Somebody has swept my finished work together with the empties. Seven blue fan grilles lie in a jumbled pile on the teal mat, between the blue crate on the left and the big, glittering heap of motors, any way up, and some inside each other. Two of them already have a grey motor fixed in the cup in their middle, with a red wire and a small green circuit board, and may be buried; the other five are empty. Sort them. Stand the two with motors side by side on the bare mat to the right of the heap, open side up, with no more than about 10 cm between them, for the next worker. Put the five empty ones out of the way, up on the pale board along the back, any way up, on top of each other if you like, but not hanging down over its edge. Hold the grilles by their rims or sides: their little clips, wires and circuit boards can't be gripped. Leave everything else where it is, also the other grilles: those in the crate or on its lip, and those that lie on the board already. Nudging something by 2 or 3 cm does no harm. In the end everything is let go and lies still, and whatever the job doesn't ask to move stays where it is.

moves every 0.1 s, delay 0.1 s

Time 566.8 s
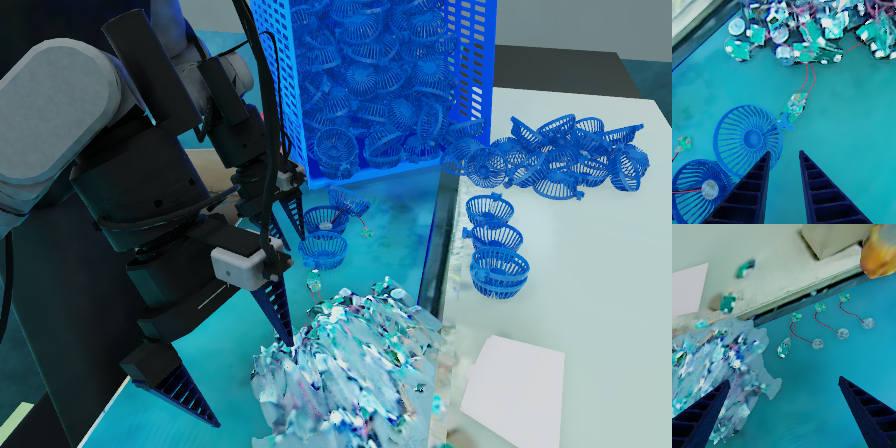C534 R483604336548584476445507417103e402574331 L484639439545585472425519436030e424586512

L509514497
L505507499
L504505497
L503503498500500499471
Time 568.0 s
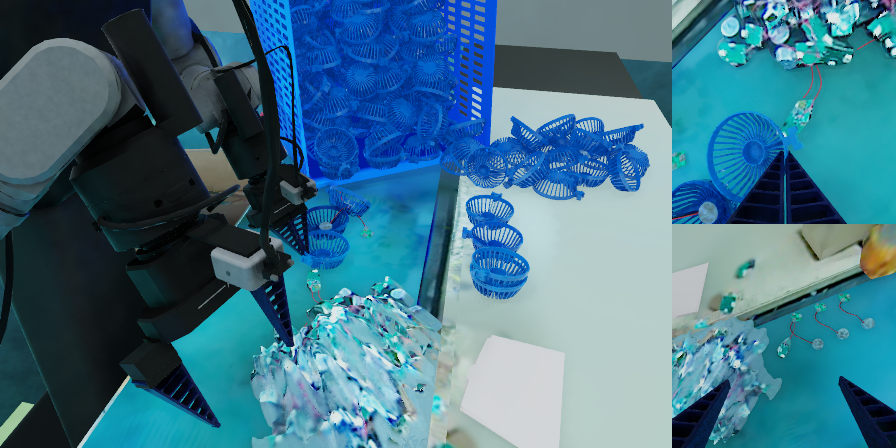C534 R483604336548584476445507417103e402574331 L488638437543586472423519439004e429587511

L506488498
hold
hold
hold
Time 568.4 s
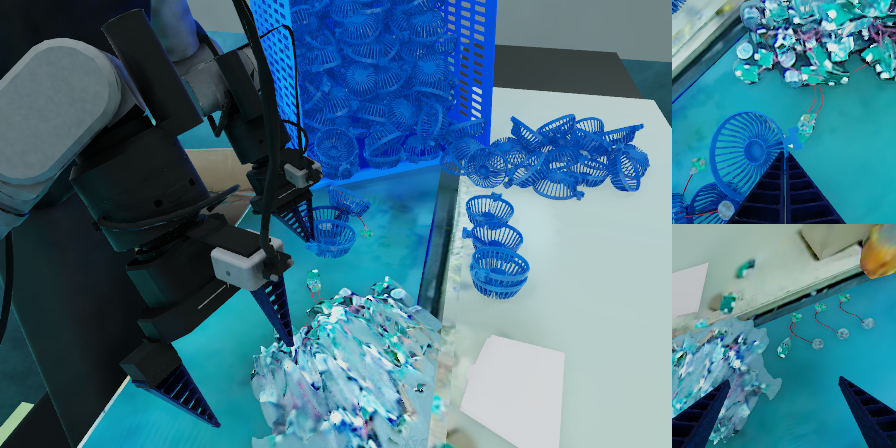C534 R483604336548584476445507417103e402574331 L490635436544585471423520439003e432587509

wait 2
L522496501499498497498
L543493500499497494498
L555490500499496492498
L554490499499496493498
L553491500499495493498
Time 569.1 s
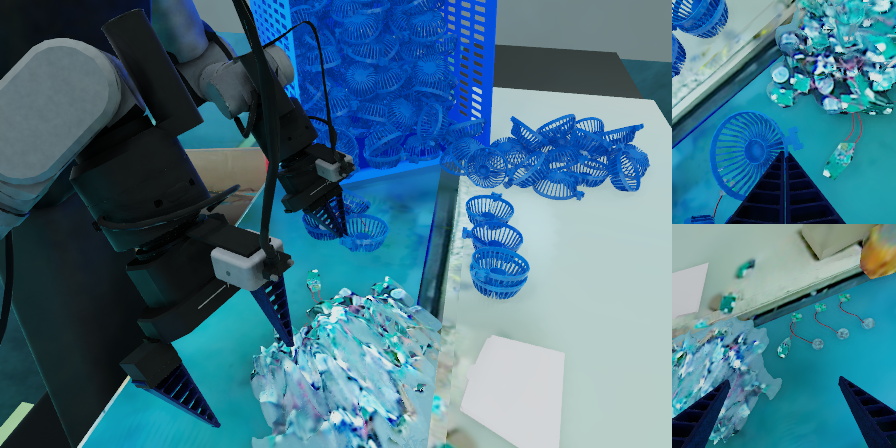C534 R483604336548584476445507417103e402574331 L506632436552581472428525435003e438586507

L553491500498495493498
L553491500499495493498
L553490500499496493498
L553490499499496492498
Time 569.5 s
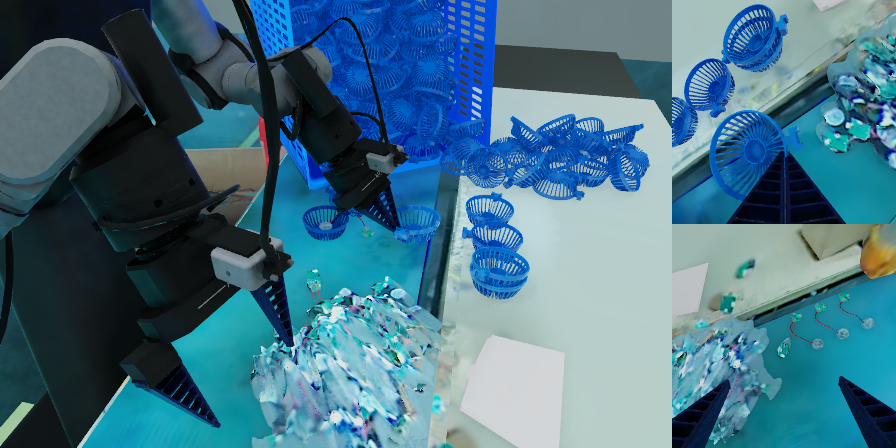C534 R483604336548584476445507417103e402574331 L528629436562575475435530430003e447585502

L553491501499495493498
L553491500498495493498
L553490501498495493498
L541503500499497495498
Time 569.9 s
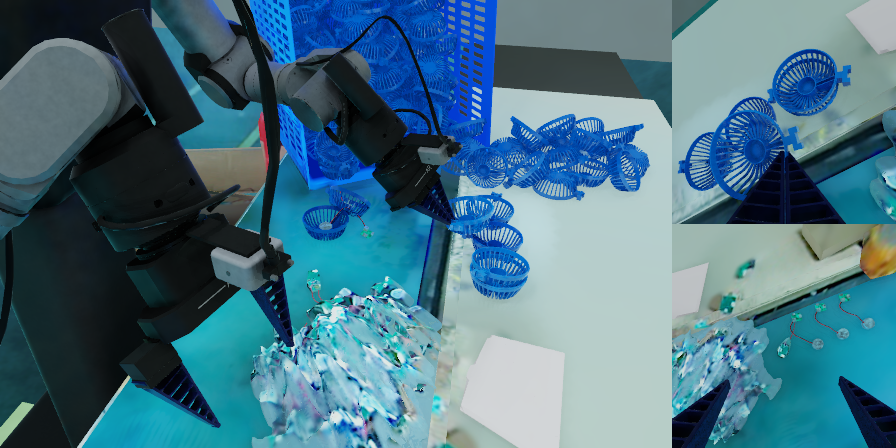C534 R483604336548584476445507417103e402574331 L549625436571567477443535426003e456582497

L532515499500498496498
L516520500
L506515499
L501507498
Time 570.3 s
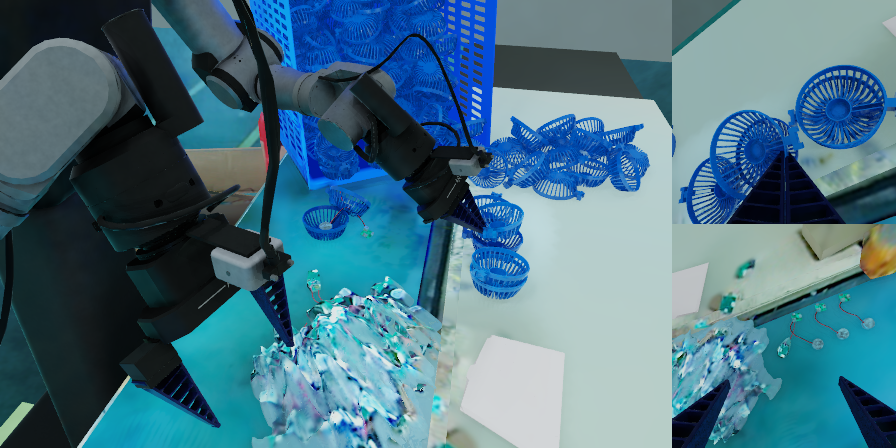C534 R483604336548584476445507417103e402574331 L560630436574564479447538424003e460580492

L501502498
hold
hold
hold
